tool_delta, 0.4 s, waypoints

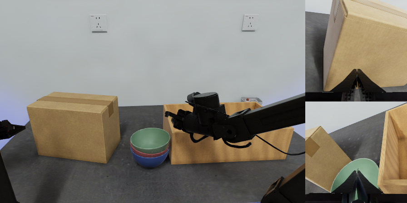R 71 327 636, -50 31 81, 80 51 30, 0. L -464 367 652, 50 31 81, 85 -34 -40, 0. Camera 521, 0 38 93, 100 0 0

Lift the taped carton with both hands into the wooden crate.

R484433579513489485500 L530432508486488512500
